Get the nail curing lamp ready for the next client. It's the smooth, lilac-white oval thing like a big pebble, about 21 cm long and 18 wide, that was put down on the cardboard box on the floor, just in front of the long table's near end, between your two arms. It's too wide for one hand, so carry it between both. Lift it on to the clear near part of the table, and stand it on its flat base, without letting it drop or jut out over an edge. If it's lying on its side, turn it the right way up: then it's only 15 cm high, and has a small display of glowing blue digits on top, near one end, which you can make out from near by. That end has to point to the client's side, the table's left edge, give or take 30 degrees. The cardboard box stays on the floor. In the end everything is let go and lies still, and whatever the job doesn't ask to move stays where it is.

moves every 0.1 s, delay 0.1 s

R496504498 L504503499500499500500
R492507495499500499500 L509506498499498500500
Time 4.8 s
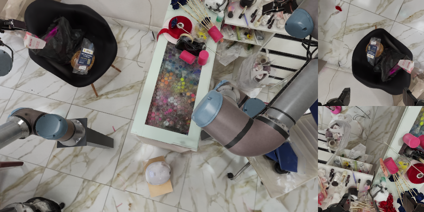C574 R615665400495588548400498494088 L347662378496588548400499494087

R487511493 L513509497499497500500
R485513492499501498500 L515510496499496500500
R488510493 L513508497499497500500
R487511493 L513509496499497500500
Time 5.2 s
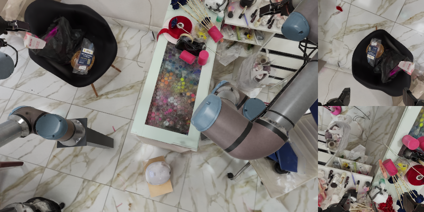C574 R613668398496588547400498494088 L350664378495588547400499492087

R487511492499501498500 L514510496499496500500
R485513491 L515511495499496500500
R484514490499501498500 L516512495499496500500
R484514490499501498500 L517512495499496500500
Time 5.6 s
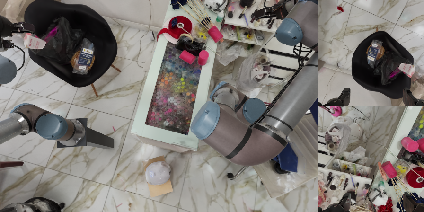C574 R609670396497588547400500495088 L353666377494588546401499489087

R483515489499501497500 L517512495499496500500
R483515489499501497500 L518512494499495500500
R483515489499501497500 L518513494499495500500
R487511492 L514510495499496500500
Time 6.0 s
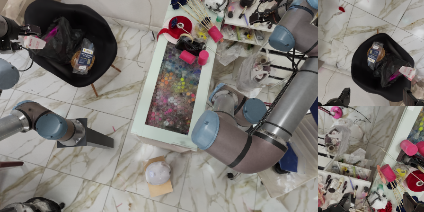C574 R605674394500589546400502496088 L357669376492589545401499485087

R487511491 L514510495499496500500
R487512491499501499500 L514510495499496500500
R486513490499502498500 L515511494499496500500
R485514489 L516512493499496500500
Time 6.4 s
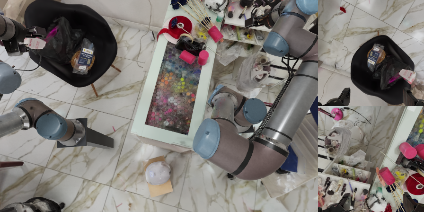C574 R602677391501589545400503496088 L361672374491589544402499482087

R485514488 L517513493499496500500
R484514488499501498500 L517513492499496500500
R484514488499501498500 L517513492499496500500
R484515488499501498500 L517513492499495500500
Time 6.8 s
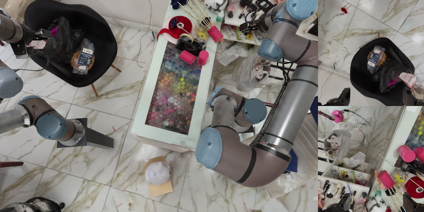C574 R599680388503589545400505498088 L365675373490590543402499478087

R488511490 L513510494499496500500
R488511490499501498500 L513510494499496500500
R488512489 L513511494499496500500
R487513488499502498500 L514512493499496500500
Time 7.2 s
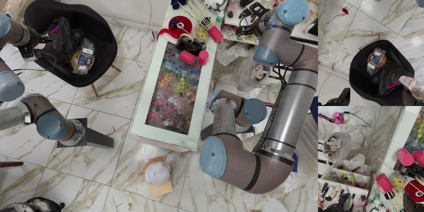C574 R595683386505590544400506498088 L369678371488590542403499475087

R486514487 L515513492499496500500
R485514487499502498500 L516513491499496499500
R485514487 L516513491499496499500
R485514487499501498500 L516513490499495499500
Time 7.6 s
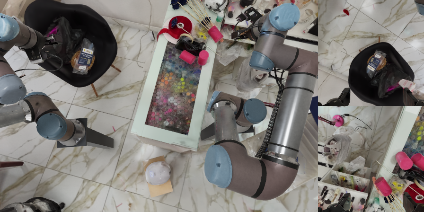C574 R592686383507590543400508500088 L373681370487591540404499472087

R485514486 L516513490499495500500
R489511489499501498500 L513511493499496500500
R489511489 L513511492499496500500
R489511488499502498500 L513511492499497500500
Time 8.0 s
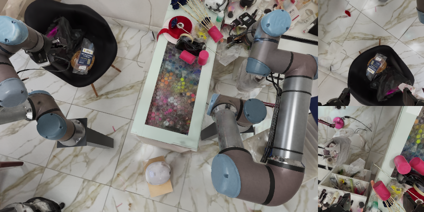C574 R589689380509590542400509500088 L376683367486591539405499468087

R488512487 L513512491499496500500
R487513486 L514513490499496500500
R487513485499502498500 L515513490499496500500
R487514485 L515513490499496500500
